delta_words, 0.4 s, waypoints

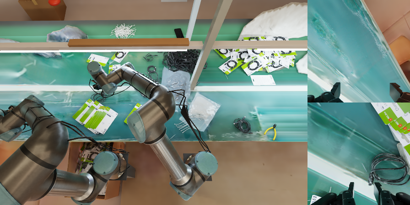R -375 982 632, -12 97 20, -87 0 -50, 39. L -850 847 341, -41 86 29, -58 0 -81, 88. Camera 1089, -1 89 46, 100 1 0

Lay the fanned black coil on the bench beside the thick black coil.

R left 29 down 16 near 11 ccw 1 open 1 L right 0
